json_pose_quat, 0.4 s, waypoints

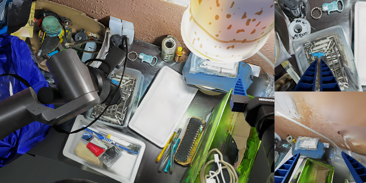R 437 -217 261, 81 13 -57, 16 -99 0, 102. L 416 139 36, 35 -10 -93, -27 -96 0, 7. Camera 132 -22 902, 32 9 -94, 27 -96 0
{"right": {"position": [0.437, -0.217, 0.261], "rotation": [0.035, -0.883, -0.071, -0.462], "gripper": 0.102}, "left": {"position": [0.416, 0.139, 0.036], "rotation": [0.026, 0.974, -0.134, 0.181], "gripper": 0.007}}

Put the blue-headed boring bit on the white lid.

{"left": {"position": [0.412, 0.132, 0.087], "rotation": [0.026, 0.973, -0.134, 0.185], "gripper": 0.000}}
